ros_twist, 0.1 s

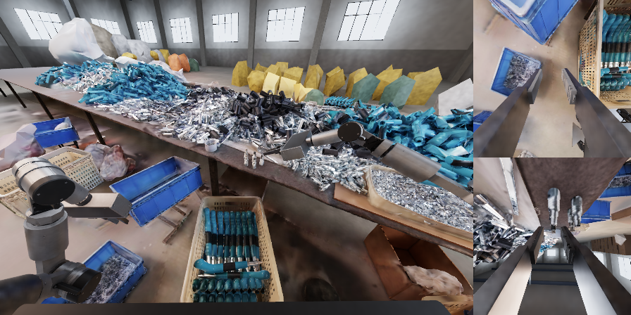R 726 -145 72, 45 72 -53, -84 54 0, 23. L 474 394 -54, 28 0 -96, 0 -100 0, 27. Base. Camera 137 0 441, 83 -1 -56, -1 -100 1

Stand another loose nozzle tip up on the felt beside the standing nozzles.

right_twist: {linear: {x: -0.025, y: -0.080, z: 0.170}, angular: {x: -0.49, y: 0.32, z: -0.11}}
right_gripper: {position: 0.024}
left_twist: {linear: {x: 0.000, y: 0.000, z: 0.000}, angular: {x: 0.00, y: 0.00, z: 0.00}}
left_gripper: {position: 0.028}
cmd_vel: {linear: {x: 0.000, y: 0.000}, angular: {z: 0.00}}
